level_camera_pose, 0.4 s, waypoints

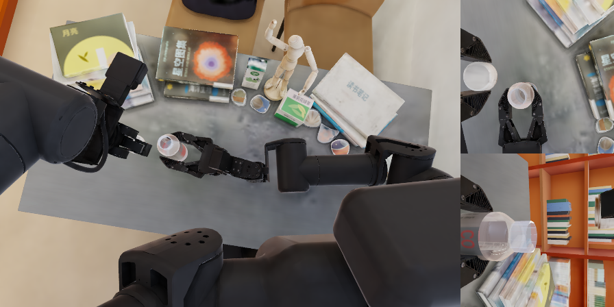R -129 760 113, -92 27 27, 27 -1 96, 52. L -174 609 95, 3 100 4, 92 -1 -40, 39. Camera 883, 5 99 12, 100 -5 0
R468690278408527527527499596052 L457652274503600504592499460039

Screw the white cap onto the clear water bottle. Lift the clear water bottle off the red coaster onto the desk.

R463690279409526531532500595046 L460655275503600505594499466028
